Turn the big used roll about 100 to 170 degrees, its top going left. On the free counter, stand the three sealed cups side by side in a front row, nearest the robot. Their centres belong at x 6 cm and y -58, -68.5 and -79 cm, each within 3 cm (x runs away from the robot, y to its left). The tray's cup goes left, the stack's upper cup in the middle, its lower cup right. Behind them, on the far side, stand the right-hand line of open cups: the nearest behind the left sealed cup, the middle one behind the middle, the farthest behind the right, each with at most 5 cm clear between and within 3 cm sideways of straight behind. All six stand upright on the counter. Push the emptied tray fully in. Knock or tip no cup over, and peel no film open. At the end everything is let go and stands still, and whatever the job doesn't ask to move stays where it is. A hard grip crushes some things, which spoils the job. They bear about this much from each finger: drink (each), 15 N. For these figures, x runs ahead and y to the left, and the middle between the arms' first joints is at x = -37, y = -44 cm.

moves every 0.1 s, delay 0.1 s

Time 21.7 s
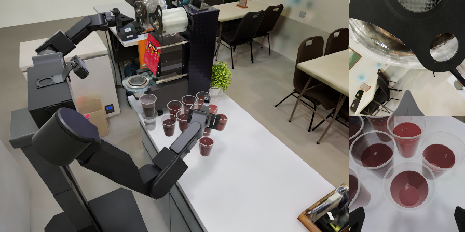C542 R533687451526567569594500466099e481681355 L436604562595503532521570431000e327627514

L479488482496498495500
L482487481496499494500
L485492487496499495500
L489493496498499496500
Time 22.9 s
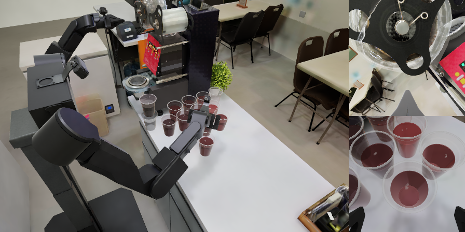C542 R533687451526567569594500466099e481681355 L428600547595502531523563426000e324642507

L491496504497497497500
L493496506499498497500
L493496508499498497500
L493497510498497497500
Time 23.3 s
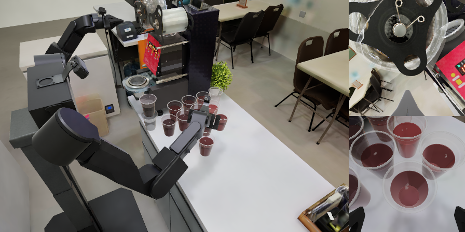C542 R533687451526567569594500466099e481681355 L428600545595503531523562425000e324643506

L493497510498497497500
L493497509498497497500
L494498508499498498500
L497499506
L498500506
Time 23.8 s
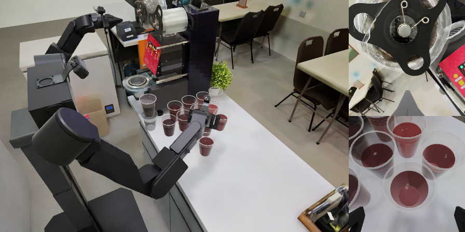C542 R533687451526567569594500466099e481681355 L427599546595501532525561425000e324644506

L498501504
L499501503
L499500502
hold
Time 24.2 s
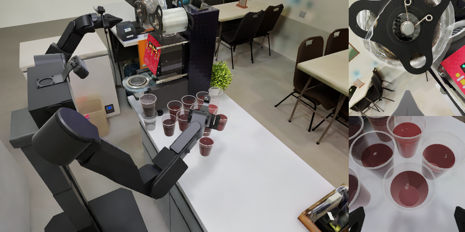C542 R533687451526567569594500466099e481681355 L426600547594501533526561425000e324644506

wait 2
R503507508
R506514516
R504512514
R503507512
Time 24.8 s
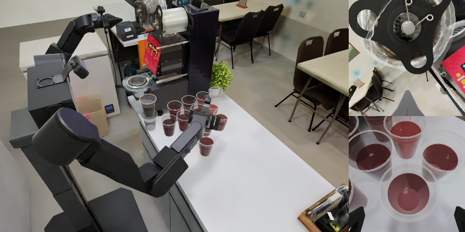C542 R534692455525568569594501465099e481680357 L426600547594501533526561425000e324644506

R506505512
R504503509
R502501508
R503501507
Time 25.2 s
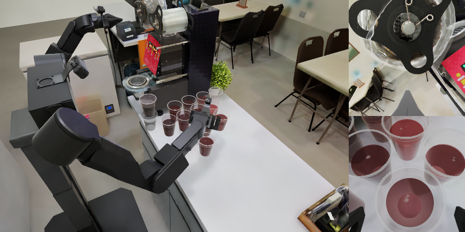C542 R535695457526567569594501465099e482680360 L426599547594501533526561425000e324644506

R504502508
R503502509
R503501508
R503501508
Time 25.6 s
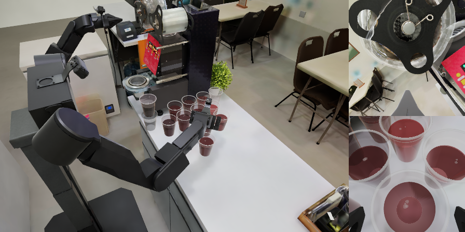C542 R536697460525567569594501465099e482679361 L426599547594501533526561425000e324644506

R503500506
R502500507
R503500507
R502499507
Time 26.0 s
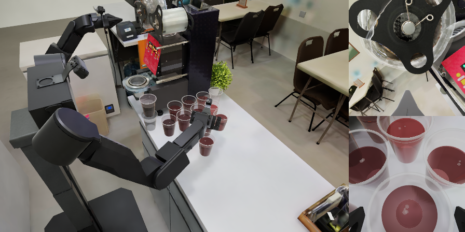C542 R536699461526567569594501465099e483678363 L426599547594501533526561425000e324644506

R502497504
R501496503
R501495503
R501495503
R501496503
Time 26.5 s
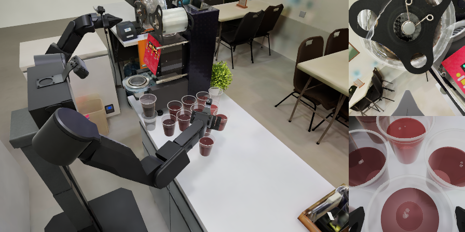C542 R537699462526567569594500465099e483678363 L426599547594501533526561425000e324644506

R501498501
hold
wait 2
R500500500500500500495
R500500500500500500495
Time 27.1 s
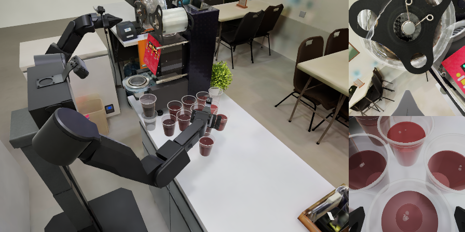C542 R537698462526567569594500465097e483677364 L426599547594501533526561425000e324644506

R500500500500500500495
R500500500500500500495
R500500500500500500495
R500500500500500500495
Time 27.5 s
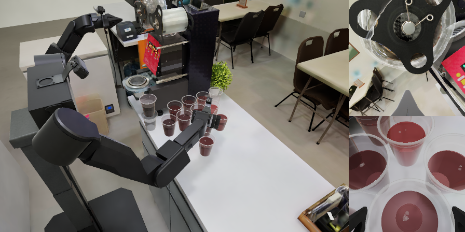C542 R537698462526567569594500465089e483677364 L426599547594501533526561425000e324644506

R500500500500500500495
R500500500500500500495
hold
hold
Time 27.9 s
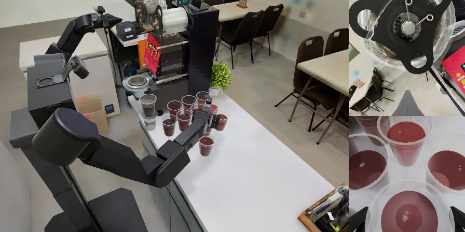C542 R537698462526567569594500465087e483677364 L426599547594501533526561425000e324644506

R500494500500500500508
R500488500
R500473501
R500461502
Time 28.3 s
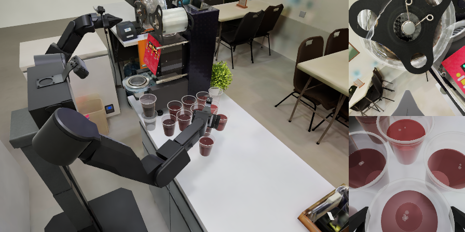C542 R536698461524571566594500466087e484677364 L426599547594501533526561425000e324644506

R502463505505499497500
R504469506506500496500
R503481503504500498500
R500487502503500499500
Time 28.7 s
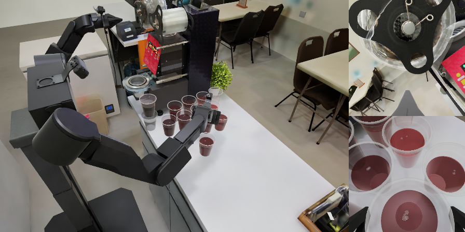C542 R536692462525570567594499466087e485676365 L426599547594501533526561425000e324644506

R501487502503500499500
R501487502503500499500
R501489502503500499500
R500492502
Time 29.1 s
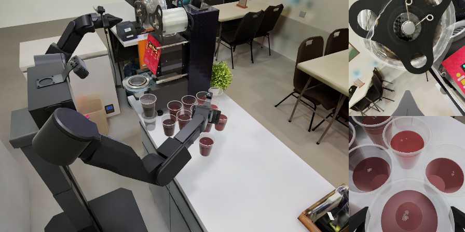C542 R537690462525568568594499466087e485676365 L426599547594501533526561425000e324644506

R500495501
R500497501
R500498501
hold
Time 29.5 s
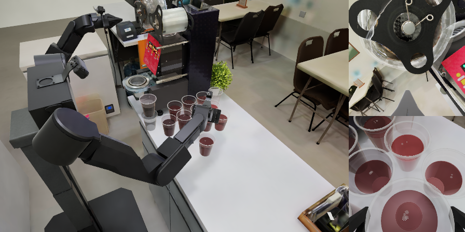C542 R536689463526568569594499466087e485676364 L426599547594501533526561425000e324644506

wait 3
R504500485
R508500471
R511504469
R524512465497503500500
R527516469497502502500
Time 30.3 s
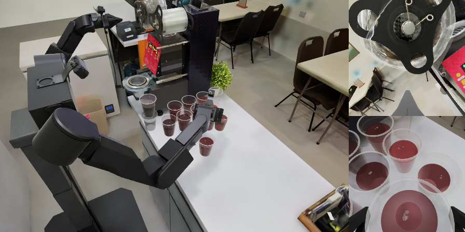C542 R539684457525564572595498468087e486675360 L426599547594501533526561425000e324644506

R535519467496503502500
R532515471496504502500
R533509471497504501500
R532508472
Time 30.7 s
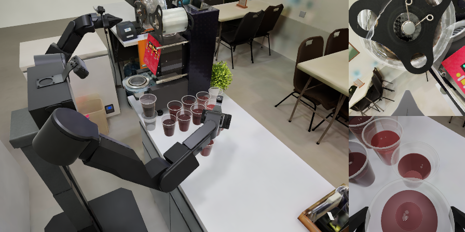C542 R548686451525565572595499468087e490671356 L426599547594501533526561425000e324644506

R540511466496503502500
R533511469496504502500
R525511463497504502500
R516512459498502501500
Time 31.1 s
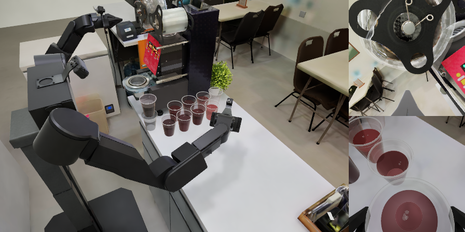C542 R557685444524565572595500468087e494667352 L426599547594501533526561425000e324644506

R520513449497503501500
R516515458496504502500
R507517459496504502500
R497518459497502503500
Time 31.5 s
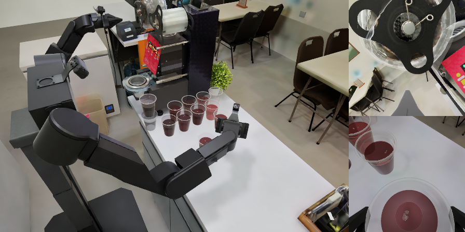C542 R562684433526565571594499467087e495666344 L426599547594501533526561425000e324644506

R496517449497502502500
R502515457497503501500
R496511462498502500500
R485509463
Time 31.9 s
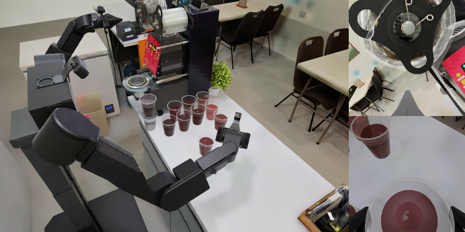C542 R560686421525566571594501466087e491669335 L426599547594501533526561425000e324644506

R482509456
R490514462496502500500
R485512470496502500500
R475509476
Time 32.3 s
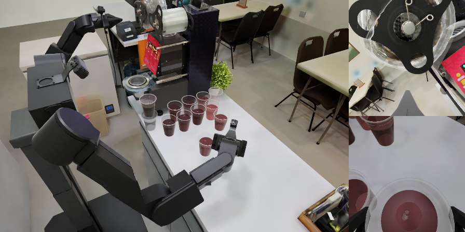C542 R554687411525567570594500466087e485673327 L426599547594501533526561425000e324644506

R472507474
R482513476497501501500
R493518482
R498521487
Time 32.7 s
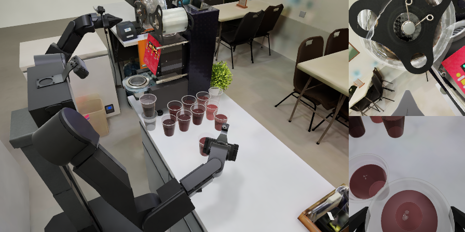C542 R545688408525565572594501467087e480676322 L426599547594501533526561425000e324644506

R498524487497501501500
R497524486496501502500
R499526485496502502500
R500525487496502502500
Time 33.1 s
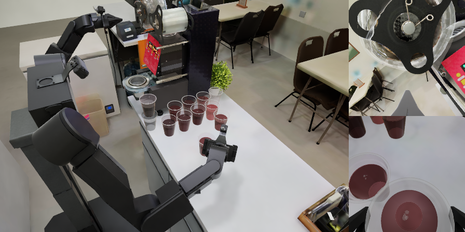C542 R545690408526564573594498467087e479677321 L426599547594501533526561425000e324644506

R499526486496502503500
R499526487496502503500
R499527488496502503500
R499527488496501503500
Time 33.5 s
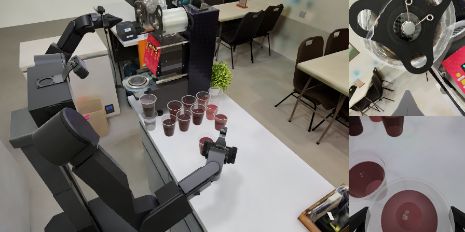C542 R546692407527564572594498466087e478677321 L426599547594501533526561425000e324644506

R497525489496501504500
R497523489496501504500
R497521490496501503500
R498520490496501503500
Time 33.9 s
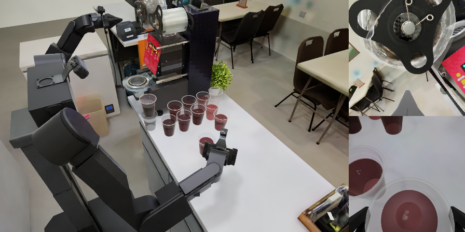C542 R546694407527564572594498467087e478678321 L426599547594501533526561425000e324644506

R497519490496501503500
R497519490496501503500
R498515491497501502500
R500508493
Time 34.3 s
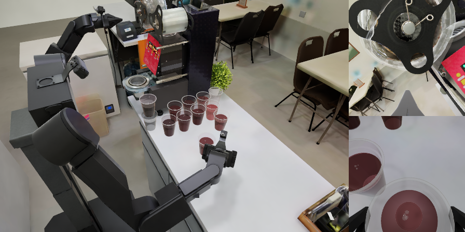C542 R545698405526566570594500466087e477678320 L426599547594501533526561425000e324644506

R501502495
R501502496
R501502497
R500502498
